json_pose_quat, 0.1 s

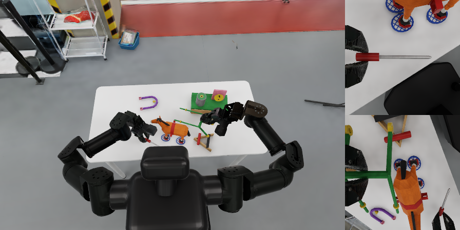R 442 -215 200, 22 53 -81, 35 73 58, 14. L 373 132 92, -10 -19 -98, -87 50 0, 16. Camera -96 -15 1280, 47 -2 -88, -3 -100 0
{"right": {"position": [0.442, -0.215, 0.200], "rotation": [0.054, 0.207, 0.930, 0.300], "gripper": 0.014}, "left": {"position": [0.373, 0.132, 0.092], "rotation": [0.093, 0.499, -0.860, 0.055], "gripper": 0.016}}

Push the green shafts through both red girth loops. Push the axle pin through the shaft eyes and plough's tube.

{"right": {"position": [0.409, -0.214, 0.194], "rotation": [0.044, 0.156, 0.935, 0.316], "gripper": 0.000}, "left": {"gripper": 0.000}}
